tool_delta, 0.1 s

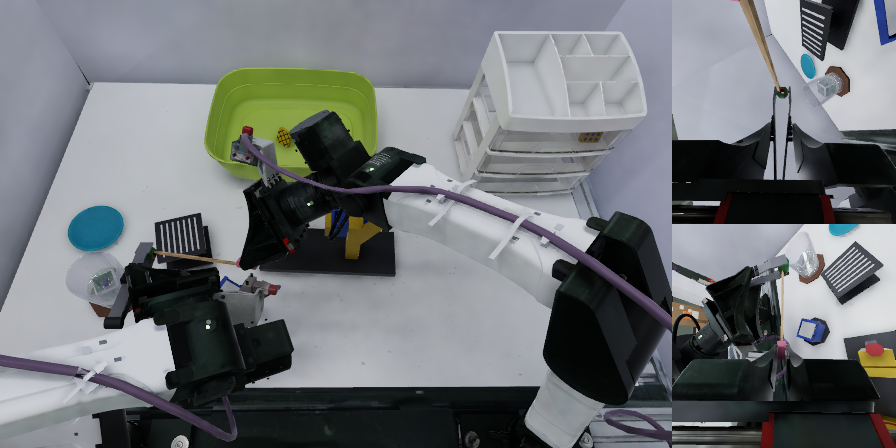R -109 514 235, -87 44 -23, 14 66 74, 13. L -245 503 190, -48 39 79, -9 87 -49, 33. Camera 704, 2 87 49, 100 -3 0

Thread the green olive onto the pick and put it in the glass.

R501501499500500500487 L503496498500501499467
